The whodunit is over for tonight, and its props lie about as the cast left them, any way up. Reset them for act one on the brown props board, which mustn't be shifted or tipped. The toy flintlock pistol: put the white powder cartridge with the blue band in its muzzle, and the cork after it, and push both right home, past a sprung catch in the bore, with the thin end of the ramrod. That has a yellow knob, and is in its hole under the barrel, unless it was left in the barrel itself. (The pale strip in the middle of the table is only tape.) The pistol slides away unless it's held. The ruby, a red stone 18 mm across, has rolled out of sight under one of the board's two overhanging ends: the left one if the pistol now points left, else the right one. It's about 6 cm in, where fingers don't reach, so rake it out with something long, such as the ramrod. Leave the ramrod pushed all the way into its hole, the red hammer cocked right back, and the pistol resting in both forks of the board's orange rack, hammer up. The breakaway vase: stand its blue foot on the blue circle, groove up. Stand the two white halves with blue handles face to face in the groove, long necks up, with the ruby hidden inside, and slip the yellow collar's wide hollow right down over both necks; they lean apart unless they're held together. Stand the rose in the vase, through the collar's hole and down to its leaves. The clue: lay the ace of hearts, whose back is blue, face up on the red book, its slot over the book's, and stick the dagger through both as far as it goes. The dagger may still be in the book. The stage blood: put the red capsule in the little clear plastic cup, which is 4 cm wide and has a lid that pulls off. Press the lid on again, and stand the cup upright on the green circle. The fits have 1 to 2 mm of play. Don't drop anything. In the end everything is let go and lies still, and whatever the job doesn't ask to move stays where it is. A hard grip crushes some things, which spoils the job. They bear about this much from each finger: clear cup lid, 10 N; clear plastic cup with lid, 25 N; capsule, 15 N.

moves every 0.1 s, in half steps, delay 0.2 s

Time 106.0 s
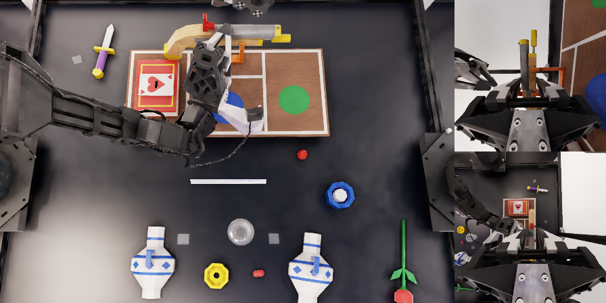C574 R494618347443582500500500600019 L501642347536500593502600499039

R501566496 L497504500
R502550494 L497504500
R493534492
R488524493 L497504500
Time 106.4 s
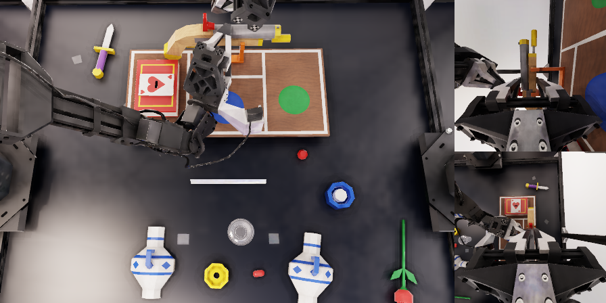C574 R493627347442581501501500600004 L501642347536500593502600499039

R480518493
R478508496
R477500498
R480500497
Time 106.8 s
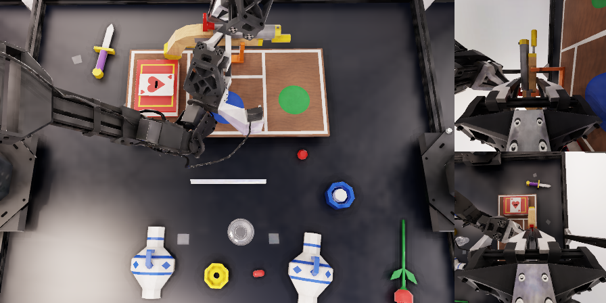C574 R491631346443582500501500600004 L501642347536500593502600499039

R481500496
R481500496
R484500495
R489500494
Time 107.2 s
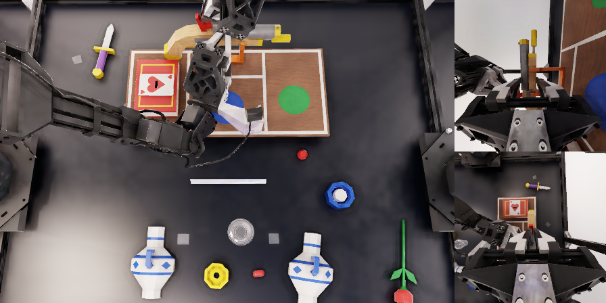C574 R488631347443582501501500600004 L501643347536500593503600499039

R495500494
R496498495
R496498495
R496498495
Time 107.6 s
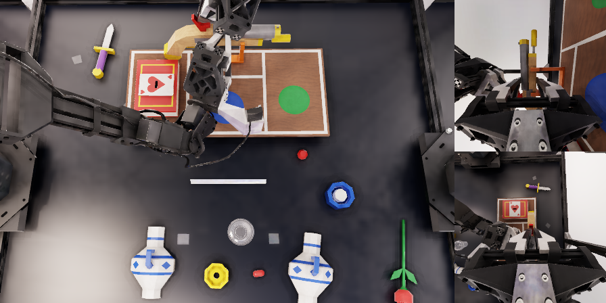C574 R487632347443582501501500600004 L501643347536500593503600499039

R496498495
R496498495
hold
R498500496
R498500496
R498500496
R497498498
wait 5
R495500496
R492502497
R490506497
R490506497
R491506498
R492508497
R492508497
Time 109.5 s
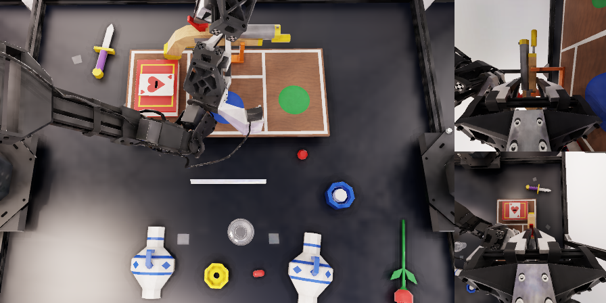C574 R485632347443582501500499600004 L501642347536500593503600499039

R494508498
R495506496
R498506496
R500500500
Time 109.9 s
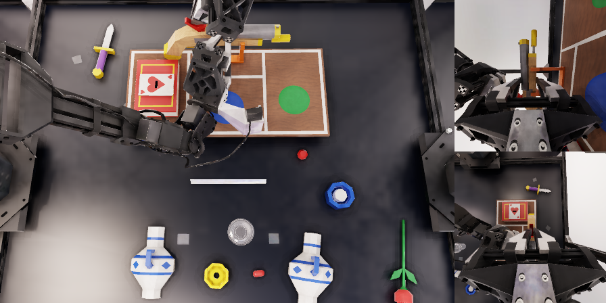C574 R484633347442582501500499600004 L500643348536500593503600499039

hold
hold
hold
hold
R511490498500500500540 L501498498499502502514
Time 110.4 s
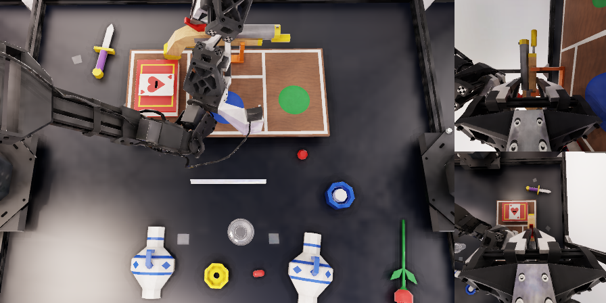C574 R484633347442582501500499600004 L500643348536500593503600499039

R520480497500502500540 L500498500499500502513
R542446484500502497540 L501498498498500499510
R562414476498502496525 L501492498
R574420443498502493513 L499492487
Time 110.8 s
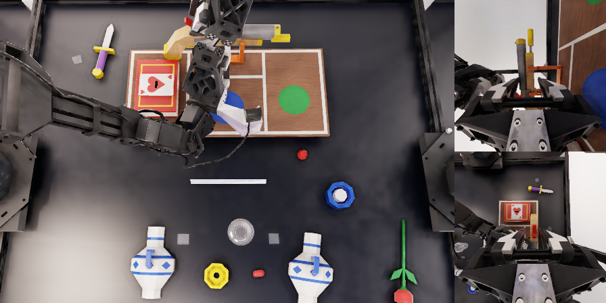C574 R484632344443582499499500600042 L500644348536502593500600498050

R580448415498500489500 L495492474
R584482396499498487500 L487494451
R587498392498496486500 L482494430
R594510403498498486500 L471472431491492481500
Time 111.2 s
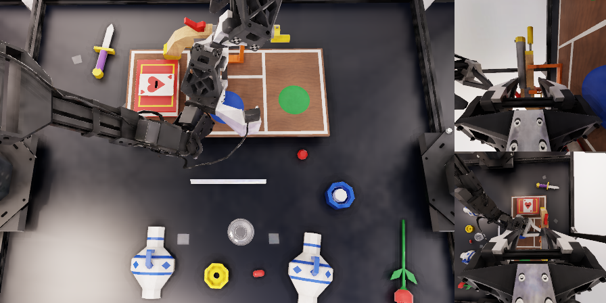C574 R494621331447584497499503600060 L498644347534502594500600498051

R601518410499500484500 L460452443482480467500
R604530416502500484500 L452444464470468456500
R605542418502498484500 L445456474464464454500
R599562424503498485500 L447472471460464453500
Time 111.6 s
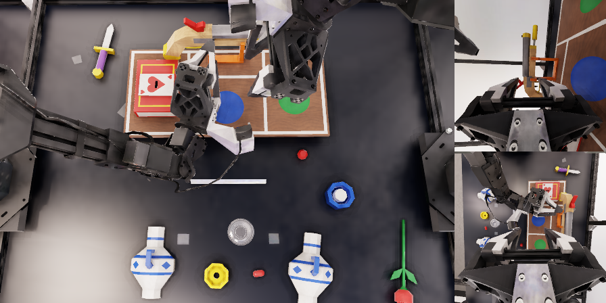C574 R509621311453588494496505600060 L493641337528505596511599492052

R593576427503498485500 L452482464457464454500
R587590432505498484500 L458494449453466456500
R585596436505498484500 L463502443452466457500
R589600444505496484500 L467510433451468459500
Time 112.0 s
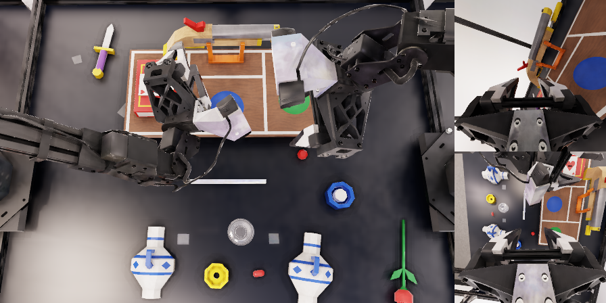C574 R524630295460592494494504600060 L482639332508524597538589475052

R594600447506494485500 L470514426451468459500
R594594457506496485500 L477518413448468459500
R591586465508494486500 L482522407447470461500
R582574476507494488500 L486522398446470465500
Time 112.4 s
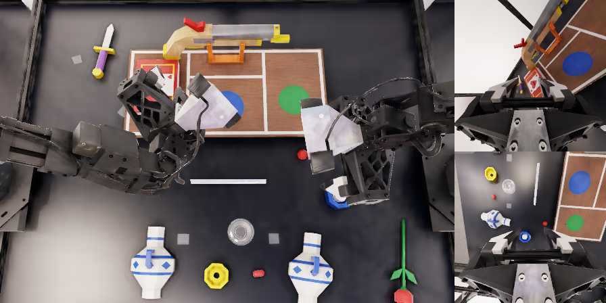C574 R538645282467594494491503600060 L474642322495550586563568464052

R576566484506494489500 L489524390445470467500
R559552494506498492500 L491522381444468468500
R547542500505498494500 L495518375443468470500
R532530507505500494500 L496516370442468474500
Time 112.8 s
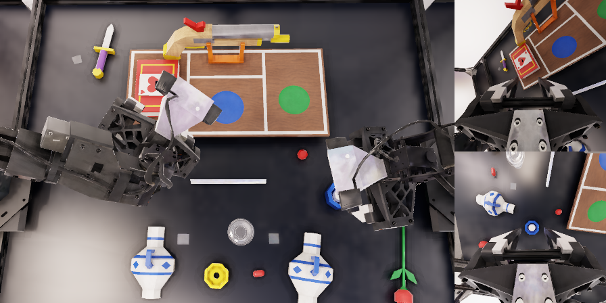C574 R550655276471596495486501599060 L470647305491576564582542462052

R522522511502502494500 L498512364443468476500
R517516515502502494500 L499506360444466478500
R515516513502502494500 L500502358443466480500
R515516513502502494500 L500498368446468485500
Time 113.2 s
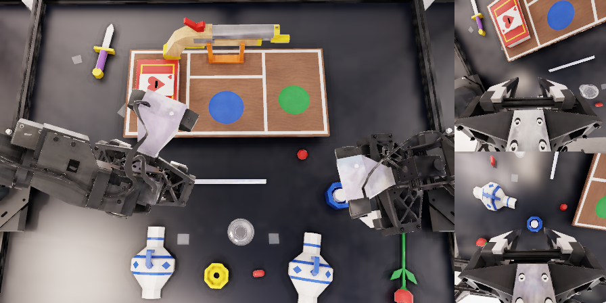C574 R553658275472596495485501599060 L468650283493594533594517472052

R517518515503502492500 L500496378449470488500
R511514513 L500494396457474491500
R507508510 L500494408462476494500
R504504505 L502498430472482497500
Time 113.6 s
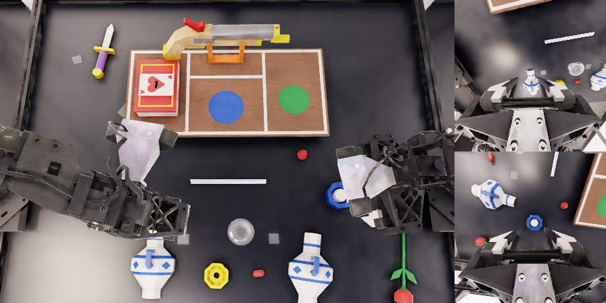C574 R554659275473596496486500599060 L468650262498600502599502490052

L502502450480486497500
R504504501 L503502470490494497500
R502502501 L501500481
L501500488
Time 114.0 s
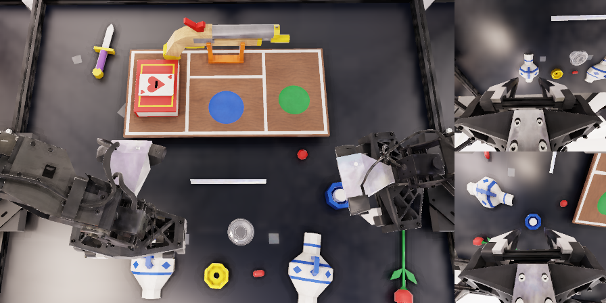C574 R555659276475597496486500599060 L468649252500599486600500501052

L500500490
L502500491
L500500493
L500500493
L501500496
